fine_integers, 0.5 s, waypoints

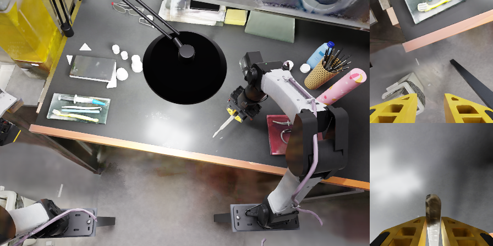R 328 -237 59, -8 14 -99, -73 -69 -4, 12. L 240 415 169, 22 -14 -97, -50 -86 1, 23. Camera 1 -1 873, 34 -7 -94, -3 -100 7
32841,-23657,5886,-27868,11971,1920,1205,23965,41497,16873,29336,-7926,3817,2327

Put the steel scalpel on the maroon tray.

33012,-23818,7732,-27758,11795,1349,850,23986,41508,16876,29338,-7927,3821,2294
